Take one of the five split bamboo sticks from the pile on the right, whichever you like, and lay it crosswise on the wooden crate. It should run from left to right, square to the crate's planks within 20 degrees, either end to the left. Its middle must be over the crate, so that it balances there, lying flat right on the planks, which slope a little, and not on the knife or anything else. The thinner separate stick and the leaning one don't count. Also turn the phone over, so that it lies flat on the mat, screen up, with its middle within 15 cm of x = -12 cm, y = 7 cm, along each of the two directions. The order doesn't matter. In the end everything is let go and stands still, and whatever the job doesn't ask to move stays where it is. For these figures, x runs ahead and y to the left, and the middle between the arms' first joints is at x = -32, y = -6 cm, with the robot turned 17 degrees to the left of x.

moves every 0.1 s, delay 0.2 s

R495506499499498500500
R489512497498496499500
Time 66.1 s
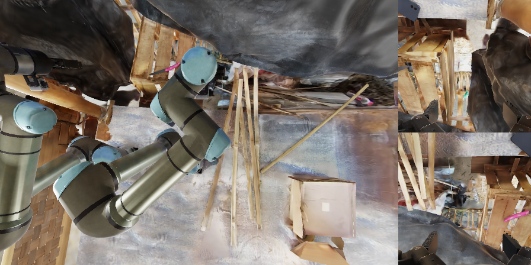C581 R499646338505588547400503506088 L362642345503587550400502504087

R476527494496491498500
R468537491494488497500
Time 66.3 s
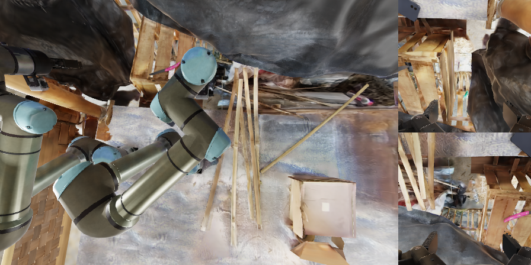C581 R498647337505588547400503505088 L362642345503587550400502504087

R456551488492484497500
R451556486491482497500
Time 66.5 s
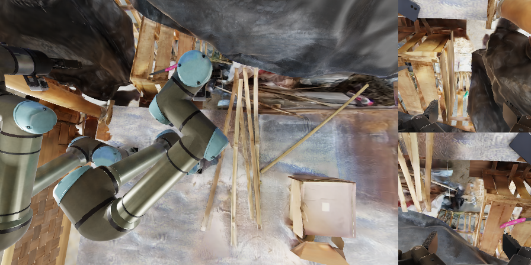C581 R494652336503589545400504499088 L362642345503587550400502504087

R446561486490480497500
R447561486490480496500
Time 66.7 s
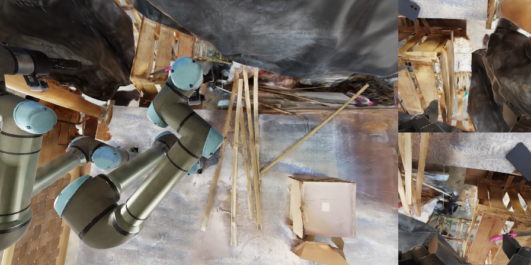C581 R486661334501592540401506488088 L362642345503587550400502504087

R447561486490480496500
R447561485490480496500
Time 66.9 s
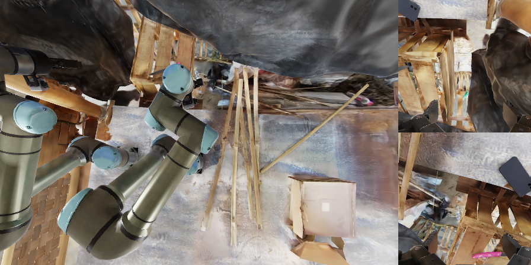C581 R476672331498594534403507476088 L362642345503587550400502504087

R447562486490480496500
R447562486490480496500
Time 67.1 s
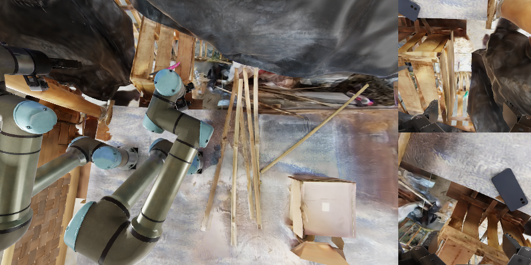C581 R467683329496596528407507463088 L362642345503587550400502504087

R450564489490480496500
R452565491489480497500
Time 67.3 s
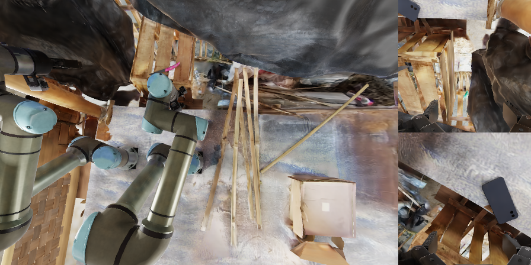C581 R457694326496598522413507451088 L362642345503587550400502504087

R456569496489480496500
R458570499489480496500
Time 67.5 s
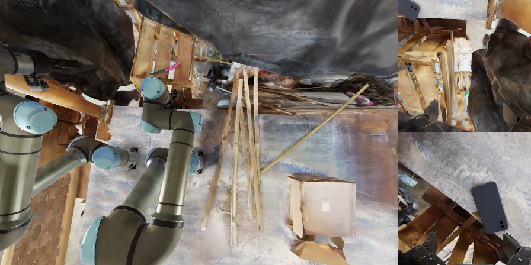C581 R448706324496599515420506440088 L362642345503587550400502504087

R464564501491482496500
R469557501492484497500
